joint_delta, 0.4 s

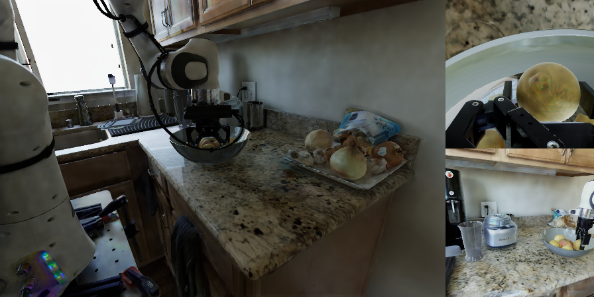R joints 18 3 -4 -146 3 151 -44, 440 115 55, -1 0 -100, -83 55 1, 73. Camera 105 -472 333, 51 78 -36, 82 -57 -5

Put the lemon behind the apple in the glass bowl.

R500497503496493503514501
